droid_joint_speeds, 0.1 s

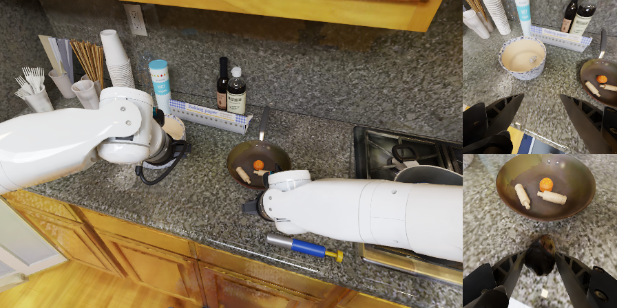R joints 35 -72 -46 -104 156 12 -34, 512 -20 20, 48 15 -86, 30 -96 0, 42. L joints -44 -35 33 -111 -164 22 71, 514 248 168, 56 13 -82, 21 -98 -1, 65. Camera 87 -15 668, 68 15 -72, 21 -98 0

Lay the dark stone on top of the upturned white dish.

[0.22, 0.09, 0.05, -0.03, 0.12, 0.20, -0.03, 1.00, 0.00, 0.00, 0.00, 0.00, 0.00, 0.00, 0.00, 0.17]
